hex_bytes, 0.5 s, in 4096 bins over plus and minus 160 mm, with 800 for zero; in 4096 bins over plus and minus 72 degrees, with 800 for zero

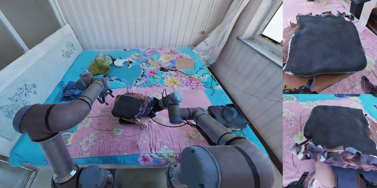R 43 790 553, -54 81 21, 29 -6 95, 88. L -285 788 668, 54 81 -22, -41 3 -91, 88. Camera 985, -1 72 69, 100 2 0

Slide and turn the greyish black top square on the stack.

80380280A7FB8027FE0007F87F88058028067FC000
